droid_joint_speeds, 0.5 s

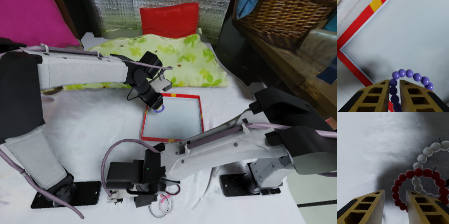R joints 89 107 65 -34 -1 -10, -3 70 12, -3 24 -97, 99 16 1, 27. L joints -40 106 78 -38 5 10, 322 18 89, 25 -33 -91, -78 -63 1, 11. Camera -86 4 542, 62 -6 -78, -6 -100 4

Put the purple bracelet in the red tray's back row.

[0.01, 0.06, 0.00, 0.03, 0.02, 0.00, 0.72, -0.30, 0.82, 1.14, -0.11, -0.21, -0.38, 0.95]
